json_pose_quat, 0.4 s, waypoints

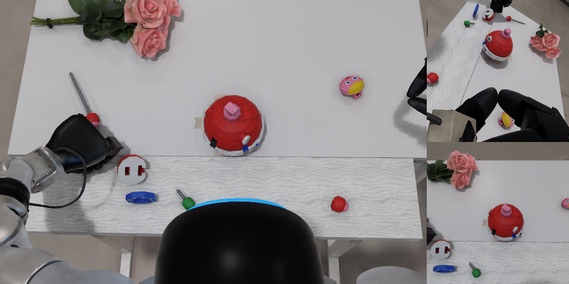R 299 -248 204, 13 83 -55, 89 15 43, 0, tips -6 75 122, -10 82 120, -48 36 55. L 278 262 20, -2 3 -100, 51 -86 -4, 16, tips 17 73 123, 17 95 127, 51 47 52. Camera -1 2 845, 35 5 -93, -1 -100 -6
{"right": {"position": [0.299, -0.248, 0.204], "rotation": [0.200, -0.489, -0.732, -0.430], "gripper": 0.000, "thumb": [-0.006, 0.075, 0.122], "index": [-0.010, 0.082, 0.120], "middle": [-0.048, 0.036, 0.055]}, "left": {"position": [0.278, 0.262, 0.020], "rotation": [0.016, -0.964, -0.266, 0.008], "gripper": 0.016, "thumb": [0.017, 0.073, 0.123], "index": [0.017, 0.095, 0.127], "middle": [0.051, 0.047, 0.052]}}

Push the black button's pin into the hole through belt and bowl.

{"right": {"position": [0.299, -0.248, 0.203], "rotation": [0.201, -0.489, -0.732, -0.430]}, "left": {"position": [0.291, 0.278, 0.038], "rotation": [-0.001, -0.925, -0.379, -0.004], "gripper": 0.000}}
